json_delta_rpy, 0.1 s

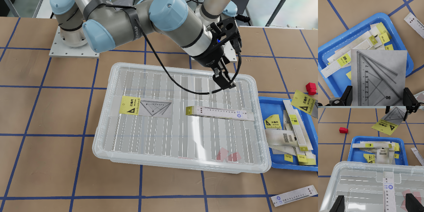R 480 263 342, 0 71 -70, 100 1 0, 87. L 583 600 273, -2 4 -100, 81 -58 -4, 73. Camera 870 7 830, -49 6 -87, 2 100 6

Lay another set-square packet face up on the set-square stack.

{"right": {"grip": 1.00}, "left": {"position": {"x": -12.3, "y": -25.1, "z": 0.1}, "rotation": {"roll": -0.1, "pitch": 0.0, "yaw": 8.7}, "grip": 0.71}}
